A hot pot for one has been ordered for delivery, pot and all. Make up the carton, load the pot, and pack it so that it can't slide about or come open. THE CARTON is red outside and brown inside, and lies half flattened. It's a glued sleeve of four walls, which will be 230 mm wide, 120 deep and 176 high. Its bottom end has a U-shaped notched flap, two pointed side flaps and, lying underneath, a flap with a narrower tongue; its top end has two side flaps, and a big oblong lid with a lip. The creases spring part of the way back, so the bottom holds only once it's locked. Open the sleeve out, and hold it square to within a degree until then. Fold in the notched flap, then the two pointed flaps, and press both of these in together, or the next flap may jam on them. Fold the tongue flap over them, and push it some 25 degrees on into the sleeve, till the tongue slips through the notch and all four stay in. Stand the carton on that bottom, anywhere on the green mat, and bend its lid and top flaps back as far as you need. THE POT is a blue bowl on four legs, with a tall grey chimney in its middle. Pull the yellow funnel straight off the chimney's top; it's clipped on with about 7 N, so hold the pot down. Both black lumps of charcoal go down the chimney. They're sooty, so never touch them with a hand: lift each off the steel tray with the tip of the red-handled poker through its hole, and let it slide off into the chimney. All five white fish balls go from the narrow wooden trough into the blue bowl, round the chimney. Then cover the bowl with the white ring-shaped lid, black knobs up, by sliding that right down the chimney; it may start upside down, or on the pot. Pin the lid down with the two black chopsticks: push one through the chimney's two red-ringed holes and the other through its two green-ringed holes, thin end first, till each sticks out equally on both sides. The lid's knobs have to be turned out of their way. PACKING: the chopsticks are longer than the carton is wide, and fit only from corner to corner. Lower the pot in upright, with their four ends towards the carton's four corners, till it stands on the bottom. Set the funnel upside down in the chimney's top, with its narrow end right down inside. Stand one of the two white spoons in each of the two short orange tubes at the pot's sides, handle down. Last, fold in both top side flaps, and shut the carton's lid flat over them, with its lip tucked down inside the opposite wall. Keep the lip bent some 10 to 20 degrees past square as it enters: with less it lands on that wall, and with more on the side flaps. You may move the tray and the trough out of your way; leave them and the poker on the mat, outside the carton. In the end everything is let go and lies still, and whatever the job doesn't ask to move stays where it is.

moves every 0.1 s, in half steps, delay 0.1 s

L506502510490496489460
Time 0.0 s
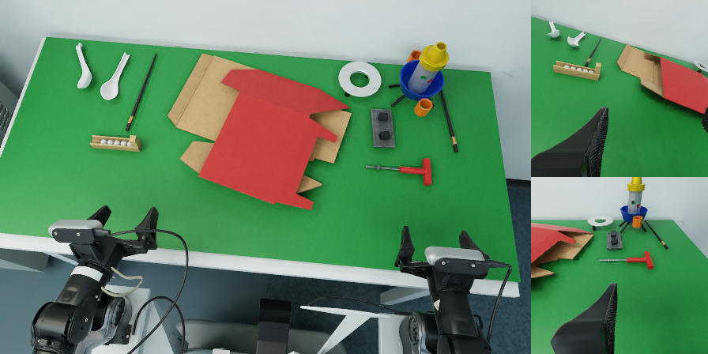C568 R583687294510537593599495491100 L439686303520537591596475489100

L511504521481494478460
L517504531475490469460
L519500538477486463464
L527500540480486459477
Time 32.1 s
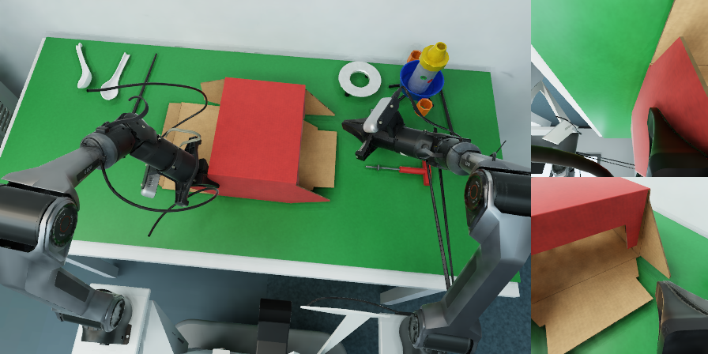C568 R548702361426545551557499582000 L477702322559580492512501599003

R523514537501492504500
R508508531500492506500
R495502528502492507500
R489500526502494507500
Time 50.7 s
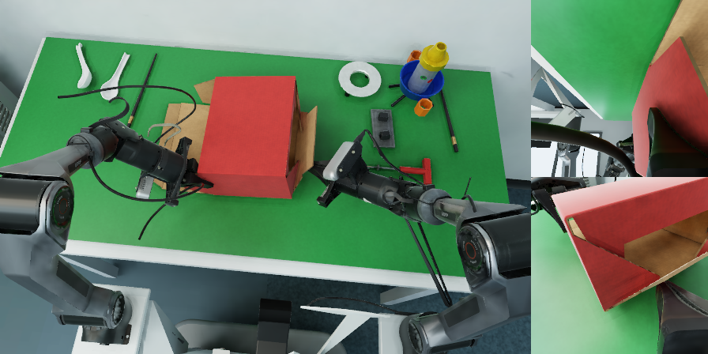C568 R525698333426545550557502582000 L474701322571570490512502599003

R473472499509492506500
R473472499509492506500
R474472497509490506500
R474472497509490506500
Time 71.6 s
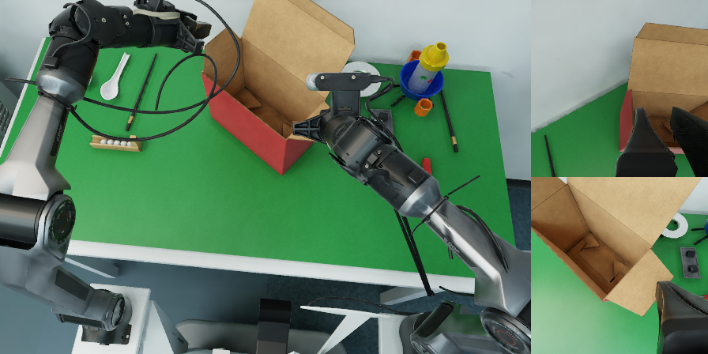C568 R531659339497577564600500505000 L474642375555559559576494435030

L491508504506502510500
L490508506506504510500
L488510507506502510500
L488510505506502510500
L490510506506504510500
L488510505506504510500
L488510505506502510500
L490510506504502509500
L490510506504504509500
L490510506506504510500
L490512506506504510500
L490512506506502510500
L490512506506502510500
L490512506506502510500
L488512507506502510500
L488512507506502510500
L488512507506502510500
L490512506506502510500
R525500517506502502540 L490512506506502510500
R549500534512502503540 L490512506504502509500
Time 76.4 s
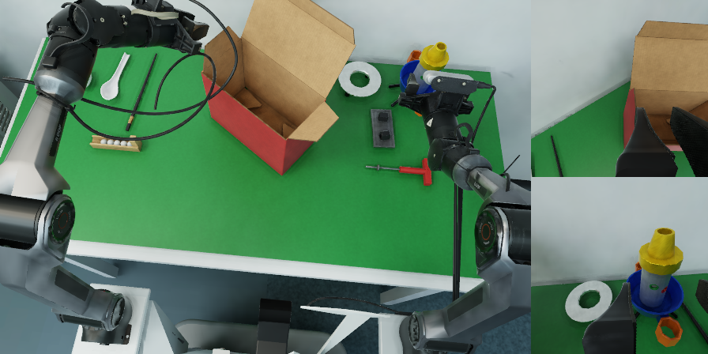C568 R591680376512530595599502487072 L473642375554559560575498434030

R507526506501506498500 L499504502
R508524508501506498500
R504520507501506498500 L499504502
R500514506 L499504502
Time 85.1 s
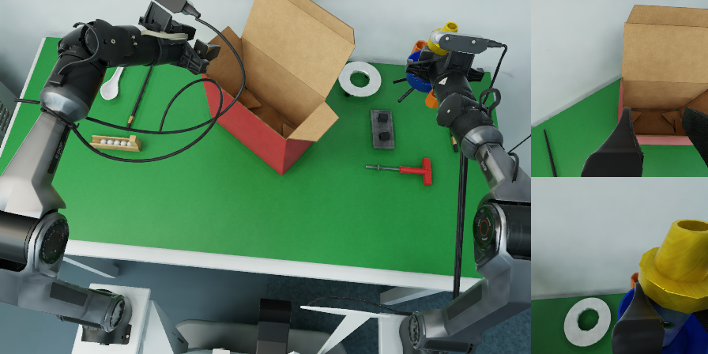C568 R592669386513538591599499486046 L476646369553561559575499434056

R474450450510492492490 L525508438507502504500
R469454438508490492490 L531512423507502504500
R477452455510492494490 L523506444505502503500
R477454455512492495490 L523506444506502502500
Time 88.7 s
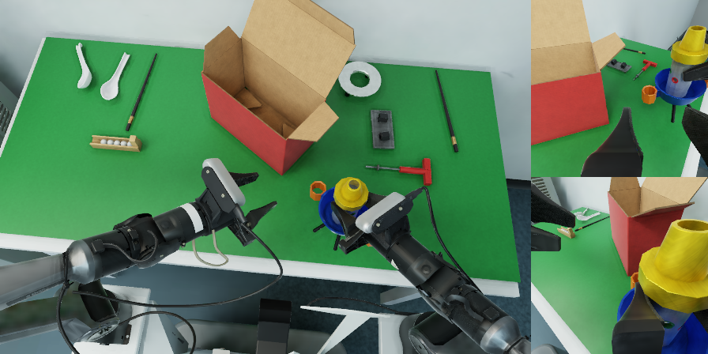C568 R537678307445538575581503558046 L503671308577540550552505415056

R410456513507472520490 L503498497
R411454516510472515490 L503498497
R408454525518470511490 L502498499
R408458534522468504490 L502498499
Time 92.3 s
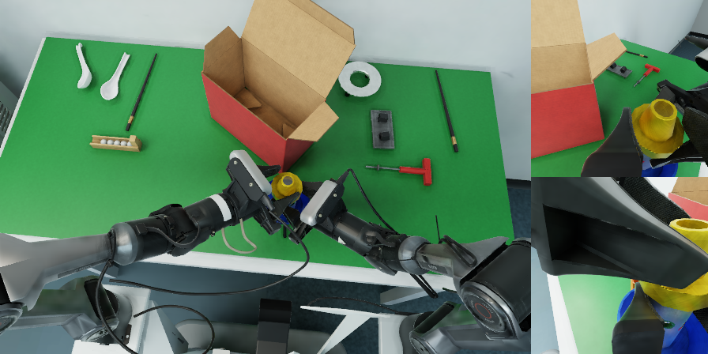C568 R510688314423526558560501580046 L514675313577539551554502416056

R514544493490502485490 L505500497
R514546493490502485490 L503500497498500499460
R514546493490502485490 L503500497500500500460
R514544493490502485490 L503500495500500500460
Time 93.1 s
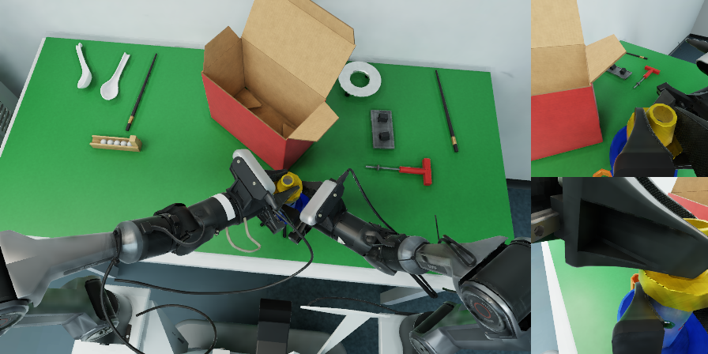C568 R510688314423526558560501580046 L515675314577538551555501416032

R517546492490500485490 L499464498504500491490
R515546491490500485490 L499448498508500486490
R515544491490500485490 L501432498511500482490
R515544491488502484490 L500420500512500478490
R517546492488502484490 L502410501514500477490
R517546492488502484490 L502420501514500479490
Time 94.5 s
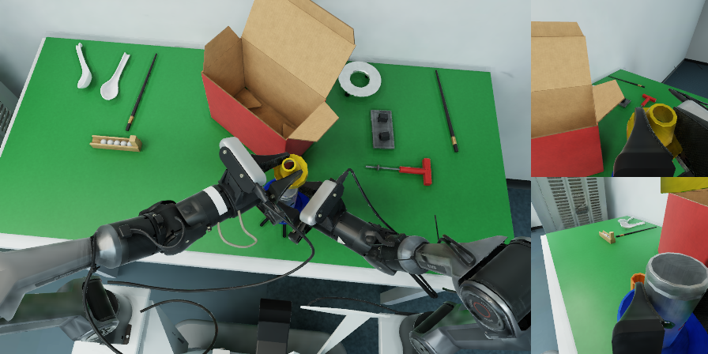C568 R510688314423526558560501580046 L515657314581523554555501417032

R517546492490502483490 L498508491480502528490
R517546492490502483490 L496506491487502519490
R517546492488500482490 L496500493494500509490
R517546492490502483490 L497492495
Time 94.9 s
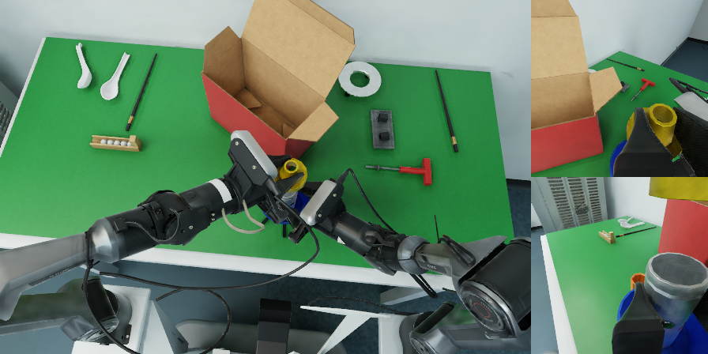C568 R510688314423526558560501580046 L515659314577538551554502416032

R515544491490500485490 L497488497
R515544491490502485490 L497488497
R515544491490500485490 L499488496
R515544491490502485490 L499488496
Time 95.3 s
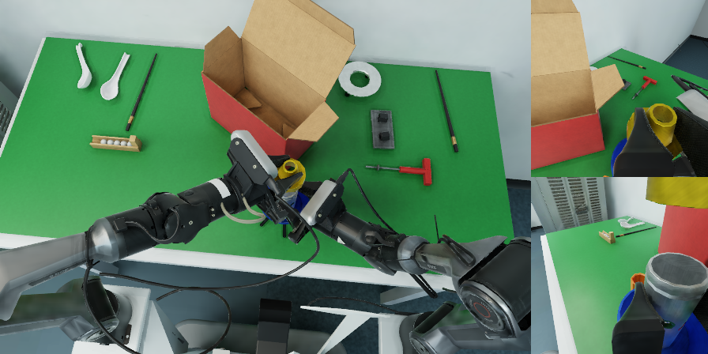C568 R510688314423526558560501580046 L515660314576539551555502417032

R515546491488500482490 L499488496
R515546491488502484490 L499486496
R515544491490500485490 L499486496
R515544491490502485490 L499488496
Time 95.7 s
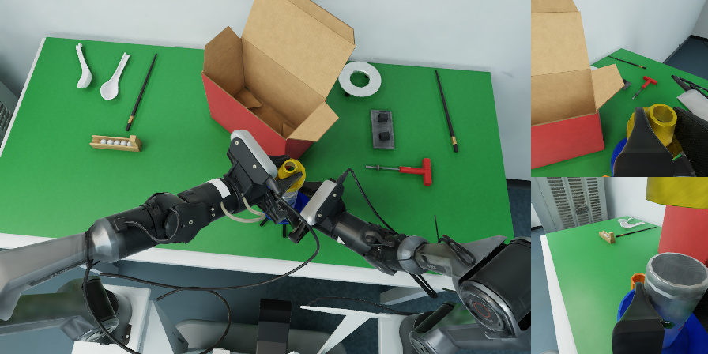C568 R510688314423526558560501580046 L515660314576539551555502417032

R515544491490500485490 L499486496
R515544491490502485490 L499486496
R515544491490500485490 L499486496
R517546492488502484490 L499486496
R515546491488500482490 L499488496
R515546491488502484490 L499488496
R515544491490502485490 L499488496
R515544491490502485490 L499488496
R515544491490500485490 L499488496
R517544492490500485490 L499488496
R515546491488500482490 L499488496
R517546492488502484490 L499486496
R517544492490502485490 L499486496
R515544491490502485490 L499490496
R515544491490500485490 L499492496
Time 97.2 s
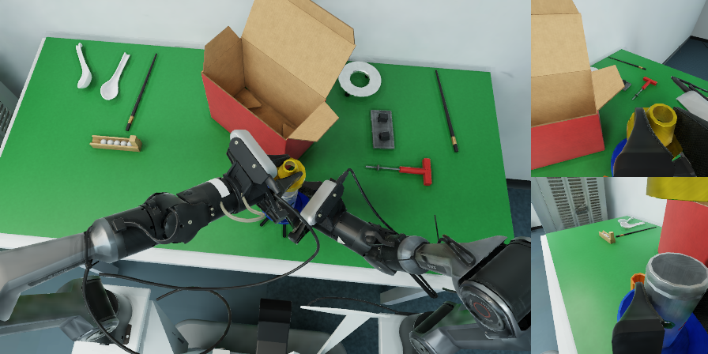C568 R510688314423526558560501580046 L515659314576539552555501417032

R515546491488500482490 L499492496
R515534491491500485490 L485500496485496494490
R517524492492502490490 L469508498472488490490
R515514491494502492490 L457518497460482485490
R515504491495502495490 L451526497457480484490
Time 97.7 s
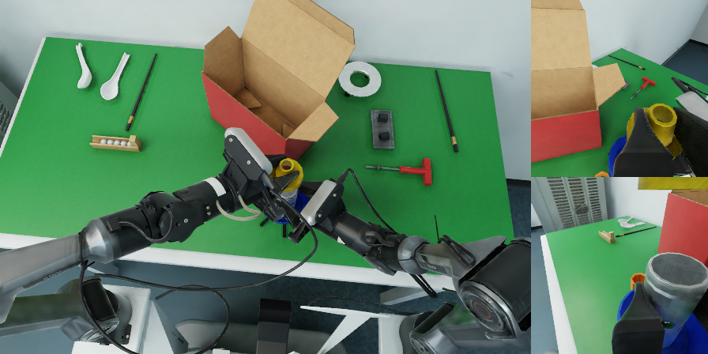C568 R510688314423526558560501580046 L513659314576539551557496418032

R515508491495500495528 L452530494454480486490
R512508493497500495528 L452530494454480486490
R533498476497500495524 L459528491458482487490
R554490459497500495505 L465524491464484488490
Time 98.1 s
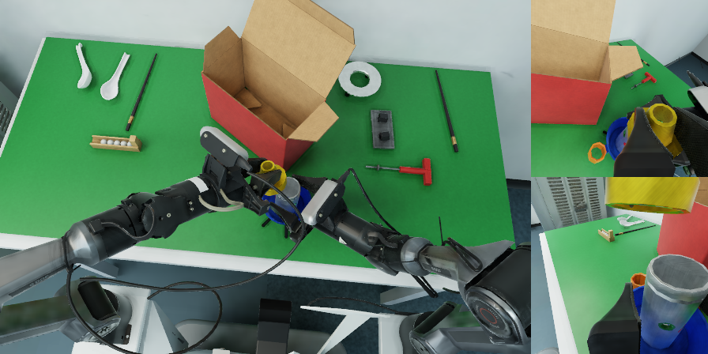C568 R511687314423527558560500580070 L505663314573546551566471431032

R570486446495500495500 L470522490468484489490
R553494456495500497500 L480516490477490494490
R557504472496506484463 L476520489473486493490
R567510483498512475463 L467526491467484491490
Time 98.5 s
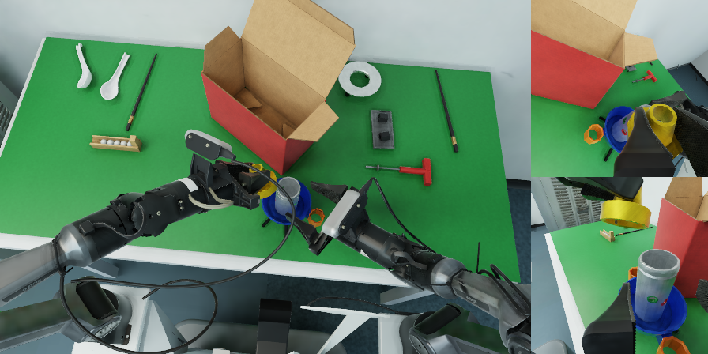C568 R519683308424527558561499580066 L501666314571550550570457443032

R569524506500518463477 L459532489459480489490
R558538522497520456495 L460536487457478489490
R553542535496520451500 L462534486456476488490
R551532542496520451500 L462534486456474488490
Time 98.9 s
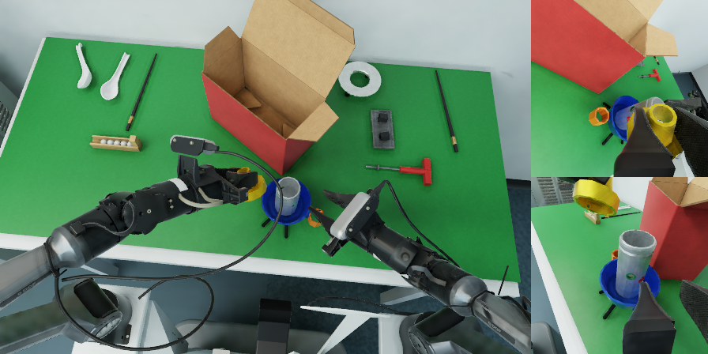C568 R529686309435540564565487574037 L495670314568555548573443462032

R547526539494516451500 L462534486457476489490
R548524536492514450500 L464536486459476489490
R550524532488510451500 L467534485457476489490
R552526528482508450500 L467534483456474486490
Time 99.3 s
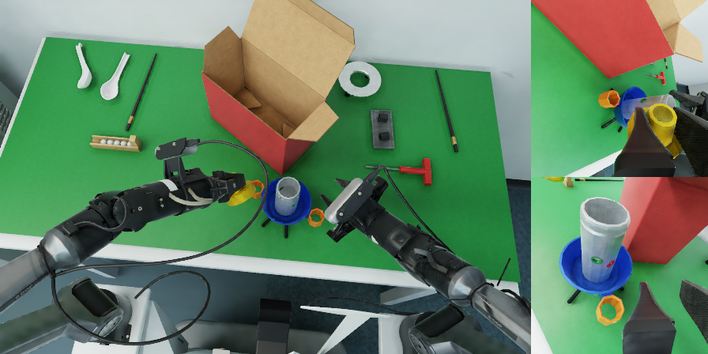C568 R536689316453556569566470569037 L489675313565562545573433486032

R555528525477506453500 L469532484456474486490
R559528526476502450500 L470532482458474487490
R566526526474498452500 L472532482458472487490
R568526524470496457500 L472534480458472487490
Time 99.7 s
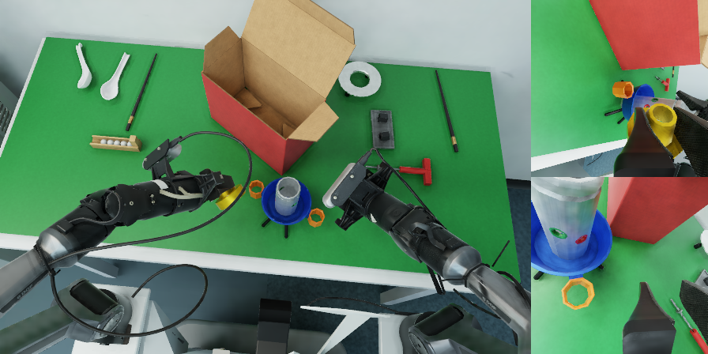C568 R543692322471572564558460571037 L484679312562567541569428513032

R573526521467492462500 L474532481458472487490
R575526522464490464500 L474532481458472487490
R579526523460482471500 L476532481456472486490
R581528522459480477500 L476536481456472486490
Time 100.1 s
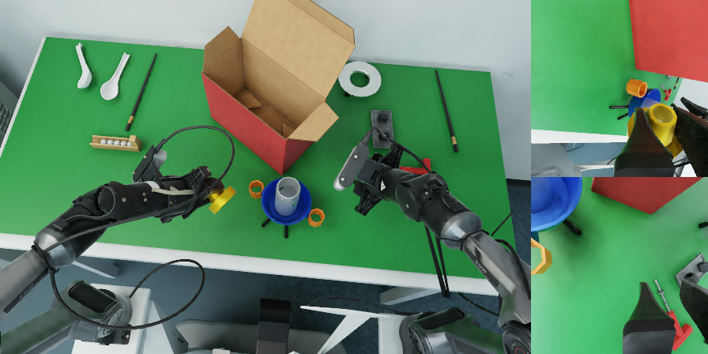C568 R554695327486585550546461580037 L479683311560571538559430539032

R558522509469484485500 L486528482467482491490
R554522508469482492500 L487528480469482492490
R563522513467478493500 L484528481465480491490
R554518508472482497500 L486526482471484492490
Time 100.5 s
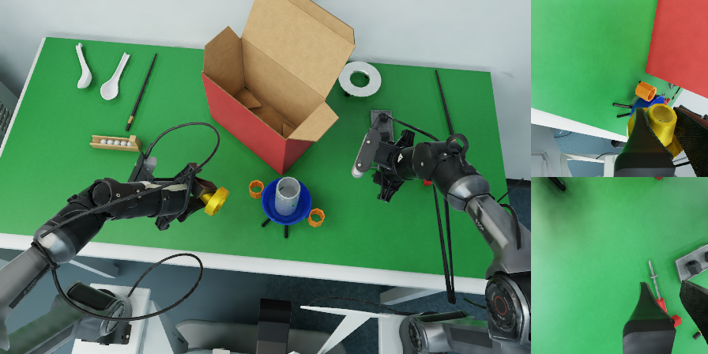C568 R565698332489593534534471590037 L476686311558574534550435557032

R556520507471478499500 L487526480468482489490
R564522509467476500500 L487528480466478489490
R552518506473480501500 L489524480470482490490
R555518504470476502500 L489526479467482491490
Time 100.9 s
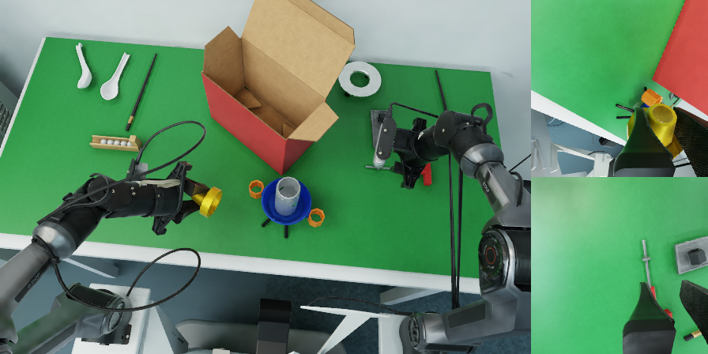C568 R573701336488597522524481595037 L473689311557576531541441569032

R562520506468474504500 L487528480465480491490
R551516501472478505500 L491524481470484490490
R529510491480488505500 L487526478468480489490
R510504484489496503500 L485528477464478488490
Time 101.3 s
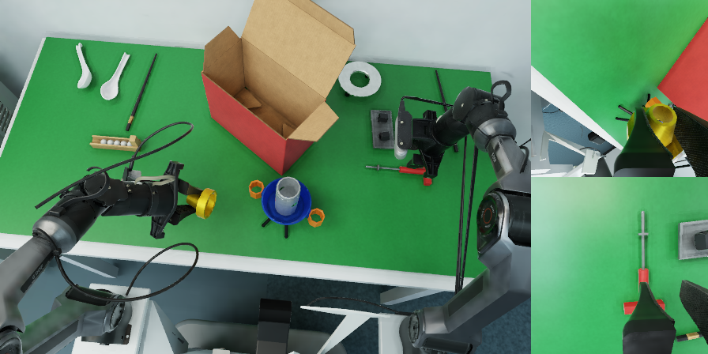C568 R583704339486599506510495599037 L469692310556578527528451583032

R502502484491498502500 L483530477458472487490
R502502486493500502500 L482530475456470486490
R502500486493500502500 L482530475454470486490
R502500486493500502500 L484530473454470486490
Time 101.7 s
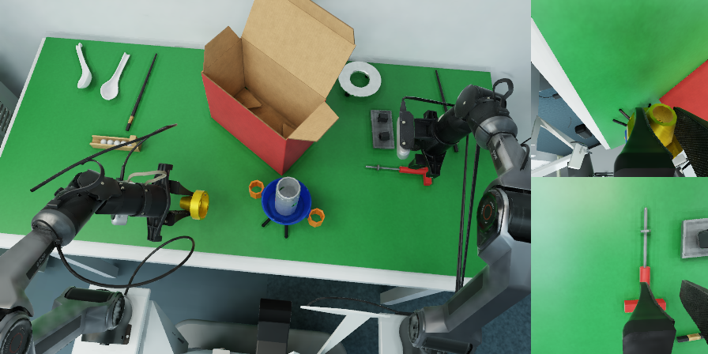C568 R584704339485599504509497600037 L465696309556580521512467593032

R502500486493500502500 L484530473455472484490
R502502486493500502500 L484528473457472484490
R502502486493500502500 L494518476468482487490
R503502490 L502518478478488490490
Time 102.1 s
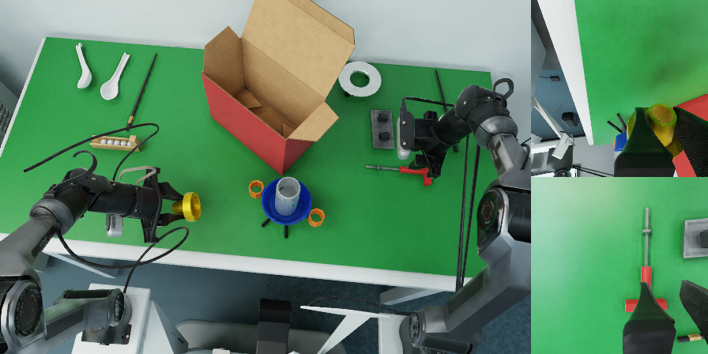C568 R584704339485599504508498600037 L461701308557581515494486599032

R503500490 L506520479484492492490
R502500492 L505522481484494492490
R500500492 L504520485487494493490
R500500492 L504520486489496493490
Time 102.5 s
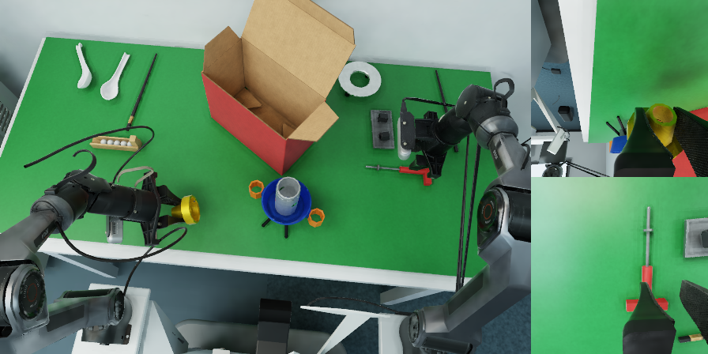C568 R584704338485599503508498600037 L460704307558581511489494599032

R500500492 L506520487489496493490
R500500492 L506520487489496493490
R500500492 L506514487491498494490
R502500494 L507506487495498495490
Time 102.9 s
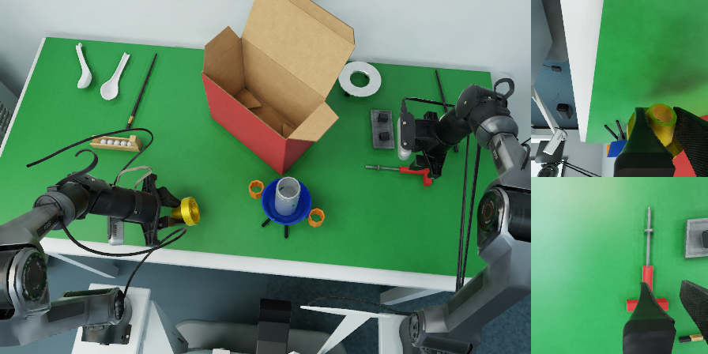C568 R584704338485599502508499600037 L459707307559580510486498599032

R501500496 L507502487495500495490
L508502486495500495490
L508502486495500495490
L510500486495500495490
L510500486495500495490
L507500487495500495490
L507500487495500495490
L509500488495500495490
L510500486495500495490
L509500488495500495490
L509500488495500495490
L507500487495500495490
L507500487495500495490
L509500488495500495490
L510500486495500495490
L510500486495502495490
L507500487495500495490
L507500487495500495490
L510500486495500495490
L510500486495500495490
L509500488495500495490
L509500488495500495490
L509500488495500495490
L507518487495500495490
L507536487495500495490
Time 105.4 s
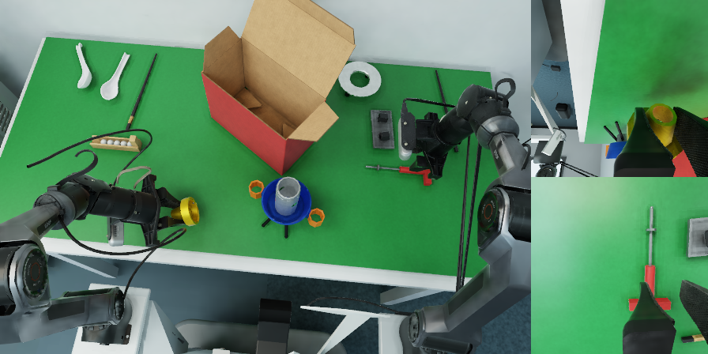C568 R584704338484599502508500600037 L459707307559580510485498599032

L507536487497500495490
L509526488
L509512488497500495490
L509506488495502495490
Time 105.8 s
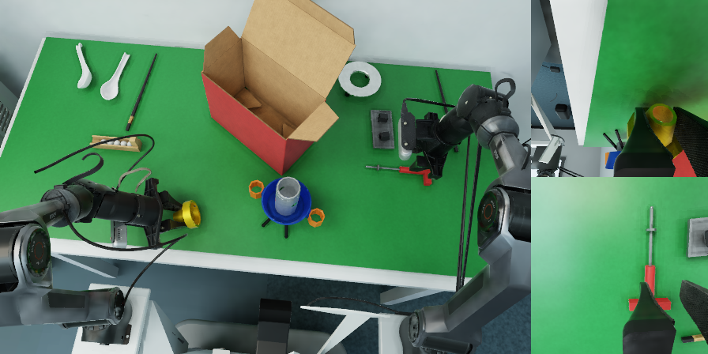C568 R584704338484599502508500600037 L459712307558580511485498599032

L510502486495502495524
L510500486495500495524
L509500488497500495519
L507500487497500495500
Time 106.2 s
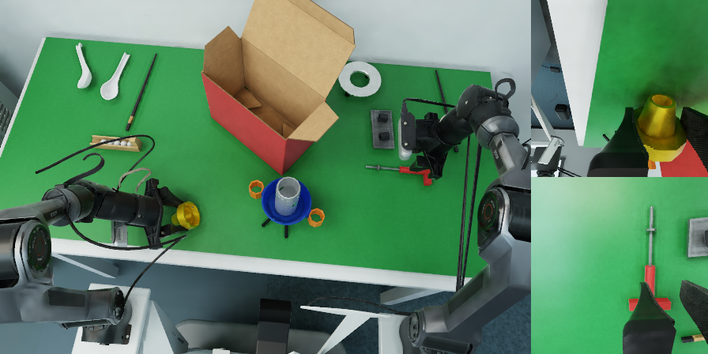C568 R584704338484599502508500600037 L459713307558580510485498599052

L507500487497502495500
L508500486495502495500
L508500486495500495500
L496484482495500495500
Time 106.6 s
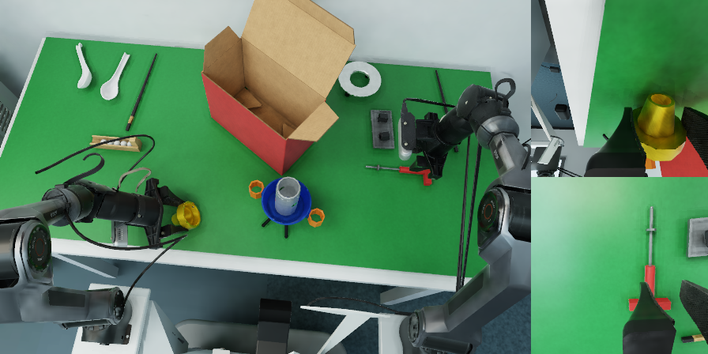C568 R584704338484599502508500600037 L459713307559580511485498599054

L486472482495502495500
L485464479495502495500
L492474481495504495500
L496476482495504495500
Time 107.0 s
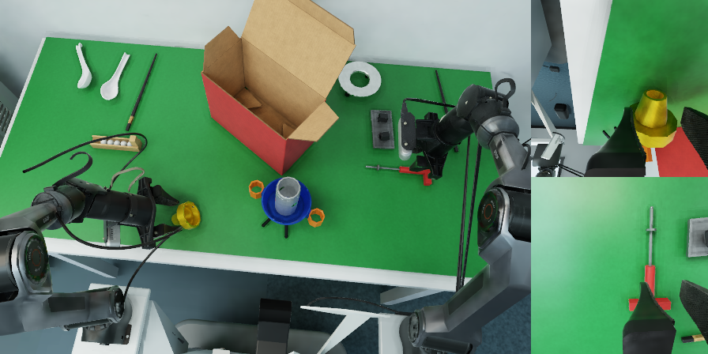C568 R584704338484599502508500600037 L456710306559580511484498599054

L496476484497504495500
L496476484497504495500
L496478484495504495500
L498480485495502495500
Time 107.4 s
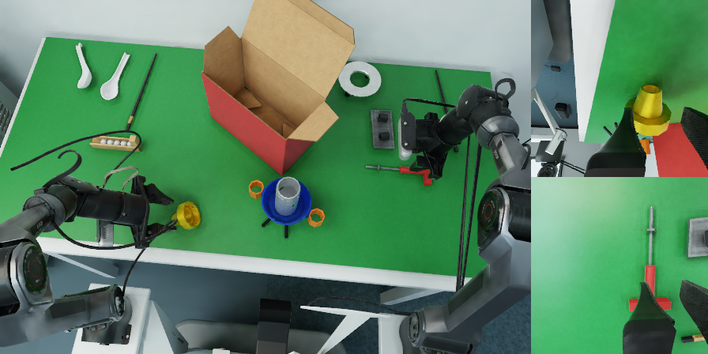C568 R584704338484599502508500600037 L454706306559580511484498599054

L498480485497502495500
L498482485497504495500
L502484486497504495500
L504490486495504495500
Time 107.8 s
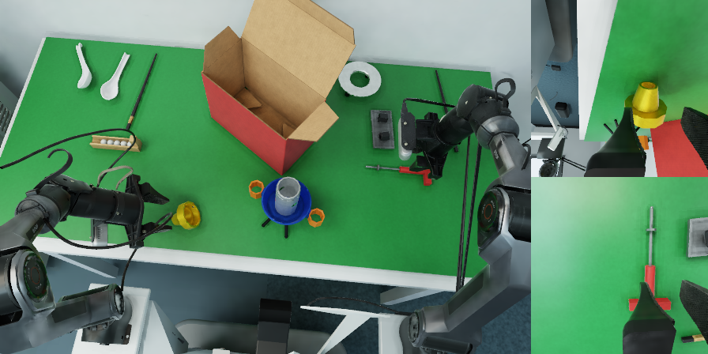C568 R584704338484599502508500600037 L452704306559580511484498599054

L508492486495502495500
L507494487497502495500
L509496488497502495500
L509496488497504495500
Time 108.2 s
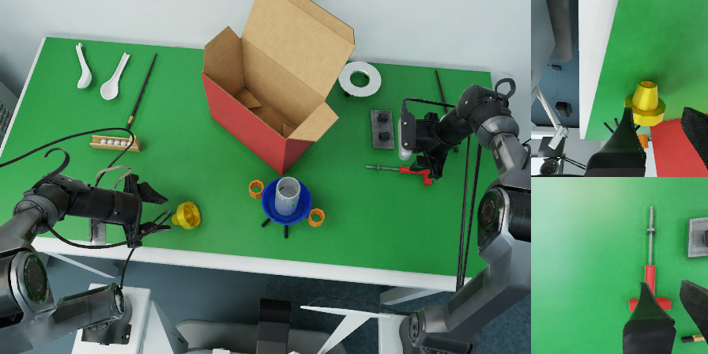C568 R584704338484599502508500600037 L452703306559580511484498599054

L510496486497504495500
L510496486497504495500
L510496486497504495500
L510496486497504495500
L510496486497504495500
L507498487
L504498491
L504500493
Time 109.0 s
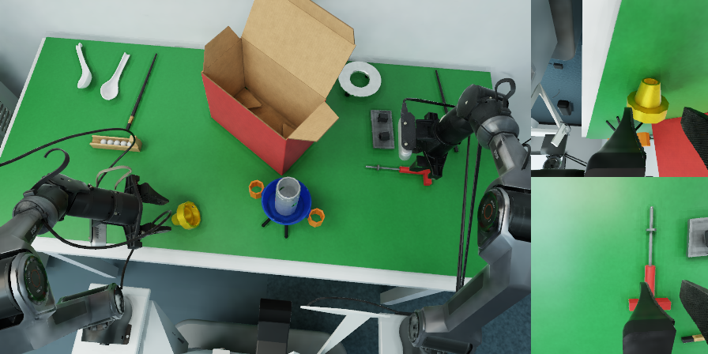C568 R584704338484599502508500600037 L452703305560579510485499599054

L502500494
L501502496
L501502496
L501502496
L502502494
L501502496
L501502496
L501502496
L501502496
L501502496
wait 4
R496528499
R492554500
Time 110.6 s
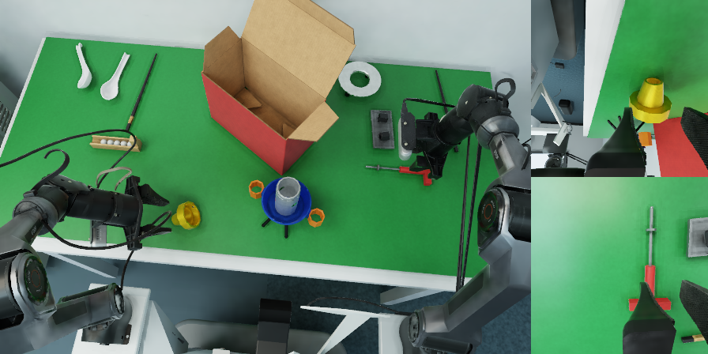C568 R584704337484599501508500600037 L453703304561579509486500599054

R489574501
R487580503
R489558503
R488536505
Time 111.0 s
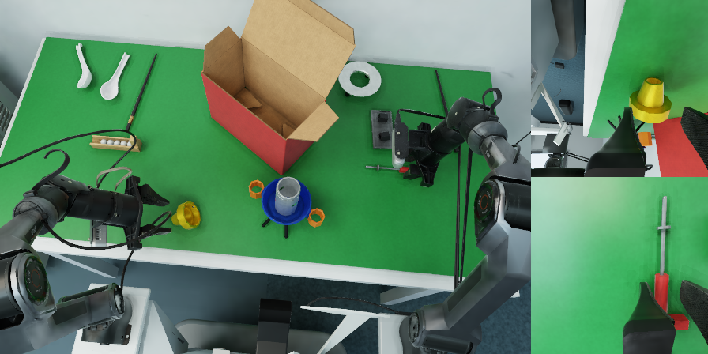C568 R584715337484599500510501599037 L453703304561579509486500599054

R493516504
R493506504
R493504502502498499463
R494504500502498499463
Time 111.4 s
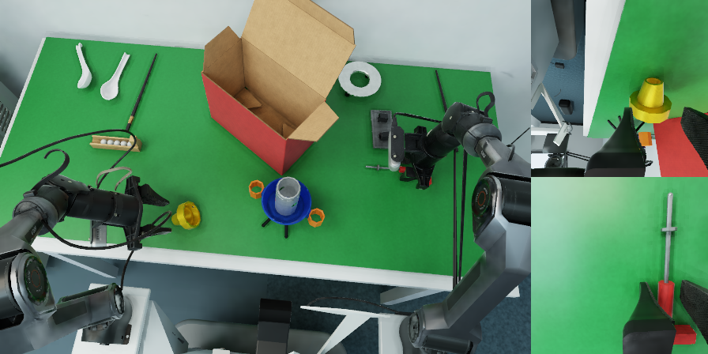C568 R583718337484599501510501600029 L453703304561579509486500599054

R496504501502498499478
R496504501502498499487
R494504500502498499487
R494504498500498500487
R494478498
R494454498
R496432499
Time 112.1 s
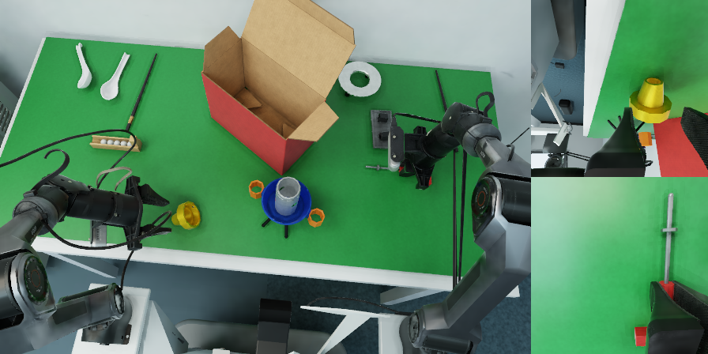C568 R583717337484599500510501600013 L453703304561579509486500599054

R497416503
R499438504
R499464504
R501482504
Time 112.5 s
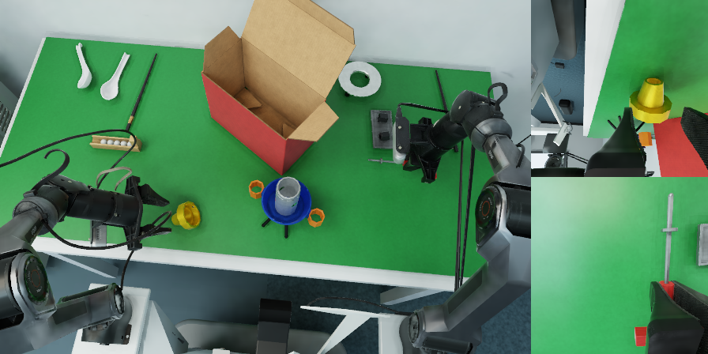C568 R582708337482598500510501600013 L453703304561579509486500599054

R501488504
R501488504505498495490
R501490504505498495490
R501490504
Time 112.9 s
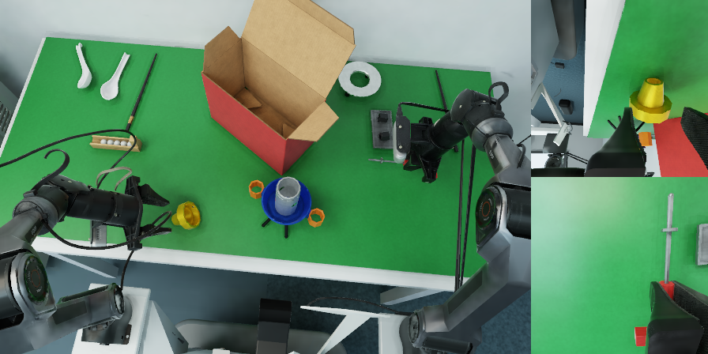C568 R582707337482598500510502600013 L453703304561579509486500599054

R501492504
R501492504
R501492504
R501492504
R501492504
R501492504
R501494504
